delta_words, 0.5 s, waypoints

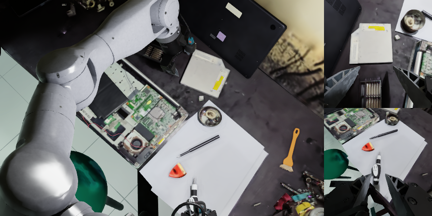R 92 1030 64, 1 87 49, 100 -4 6, 32. L 58 1065 505, 31 94 -15, -42 0 -91, 80. Camera 1102, 0 95 32, 100 0 0

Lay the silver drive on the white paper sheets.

R right 57 up 11 away 191 tipaway 7 ccw 23 tipright 12 open 1 L right 0 tipaway 0 open 1
